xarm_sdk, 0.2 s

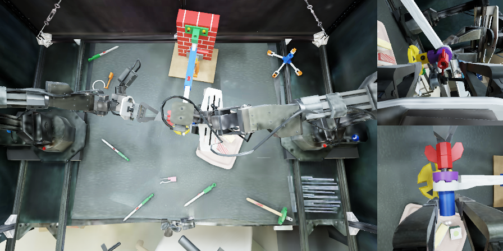R -6 -27 269, 22 48 -85, 97 -12 19, 17. L 6 49 259, -16 -98 -7, -26 -3 96, 57. Camera -165 -10 877, 23 -1 -97, -1 -100 1
right.set_servo_cartesian([-6.0, -27.1, 268.9, 167.6, -29.8, 89.1])
right.set_gripper_position(240)
left.set_servo_cartesian([5.9, 49.3, 258.8, 94.2, -14.6, -10.3])
left.set_gripper_position(788)

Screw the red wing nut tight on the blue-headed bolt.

right.set_servo_cartesian([-6.0, -27.1, 268.9, 167.6, -29.9, 89.1])
right.set_gripper_position(0)
left.set_servo_cartesian([4.0, 39.2, 261.7, 93.8, -15.0, -10.4])
left.set_gripper_position(796)
